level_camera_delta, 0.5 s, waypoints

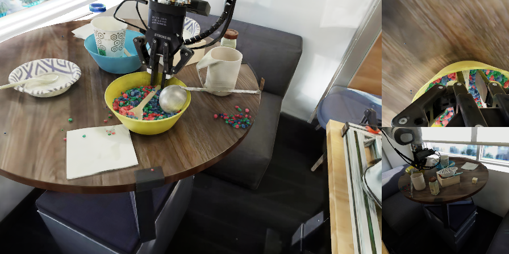R -40 321 502, -7 98 -18, 93 0 -38, 20. Camera 382, 7 67 74, 100 -10 0

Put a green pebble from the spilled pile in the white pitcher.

R527451496503534495501
